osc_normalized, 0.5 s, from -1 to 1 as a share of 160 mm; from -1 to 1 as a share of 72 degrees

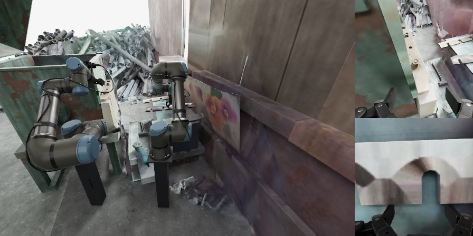R 681 -329 13, 0 -7 -100, 12 -99 7, 88. L 259 198 406, 80 15 -59, 11 -99 -10, 87. Camera -829 -426 742, 88 3 -48, 4 -100 0

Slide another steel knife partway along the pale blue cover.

[0.154, 0.053, 0.003, 0.000, 0.000, 0.000, -1.00, 0.000, 0.000, 0.000, 0.000, 0.000, 0.000, -0.99]
